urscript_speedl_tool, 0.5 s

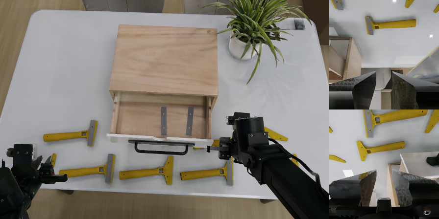R 192 780 210, -6 93 36, -99 -9 5, 29. L -331 734 162, 0 67 74, -100 -1 2, 24. Camera 969, 0 92 39, 100 1 0

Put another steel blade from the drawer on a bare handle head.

speedl(in_tool([-0.148, 0.174, 0.009, 0.12, 0.12, 0.03]), a=5) # right
rq_move(166) # right
speedl(in_tool([0.000, 0.000, 0.000, 0.00, 0.00, 0.00]), a=5) # left
rq_move(184) # left
